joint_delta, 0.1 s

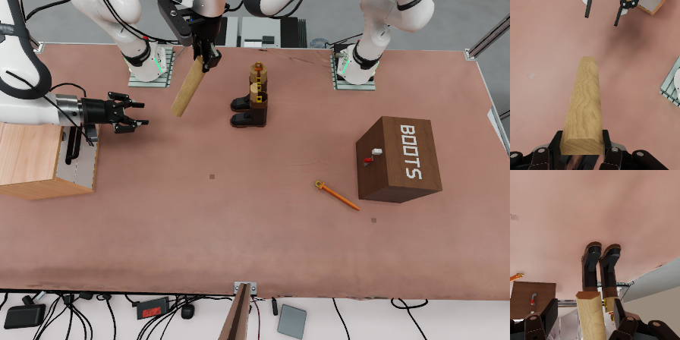R joints -16 1 12 -131 48 96 47, 410 -357 270, -32 76 -56, -94 -33 8, 66. L joints -35 24 -35 -79 10 114 -15, 316 -137 404, 3 -28 -96, -81 -57 14, 46. Camera 836 32 936, -32 -1 -95, -2 100 0

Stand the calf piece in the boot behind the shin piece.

R499472500526435530536501 L504480507513465474416459
